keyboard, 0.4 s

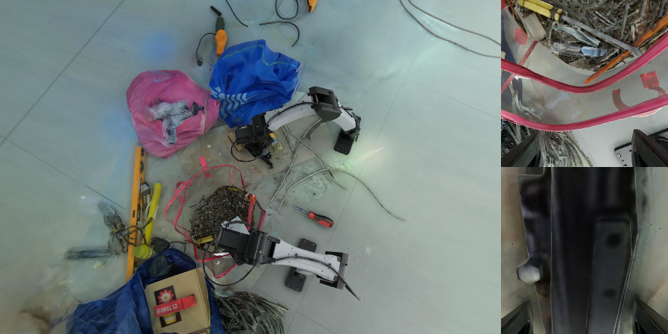R 38 1268 474, 1 100 0, 74 0 68, 68. L -25 1036 41, -19 98 4, 78 12 61, 62. Camera 1281, 0 96 29, 100 0 0

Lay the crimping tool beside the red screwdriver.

R> f2 x64
